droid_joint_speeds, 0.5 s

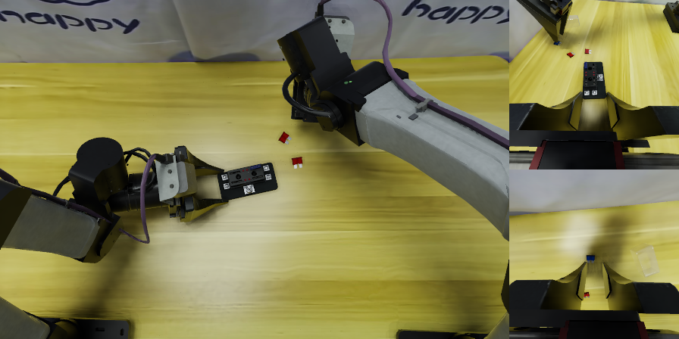R joints 34 120 82 -24 19 31, 408 -81 29, 55 -2 -84, -3 -100 1, 33. L joints -19 113 20 67 57 22, 257 82 18, 20 -95 -24, -98 -21 0, 50. Camera 143 11 629, 23 2 -97, 3 -100 -1

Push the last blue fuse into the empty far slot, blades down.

[0.00, 0.06, 0.01, -0.01, 0.00, 0.00, 0.62, 0.00, 0.00, 0.00, 0.00, 0.00, 0.00, 0.60]
